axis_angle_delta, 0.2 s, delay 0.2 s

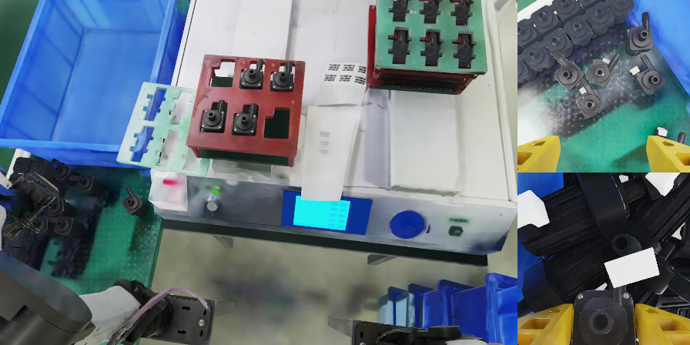R 58 -514 316, 2 -6 -100, -98 -20 0, 39. L 168 503 223, 22 36 -90, 85 -53 0, 56. Camera 54 6 880, 32 9 -94, 13 -99 -6

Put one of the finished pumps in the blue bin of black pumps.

right position: 0.0 -0.1 0.2; rotation: -0.97 -0.20 -0.16 0.4; gripper: 6.2
left position: 0.0 0.0 0.0; rotation: -0.22 -0.36 0.91 0.1
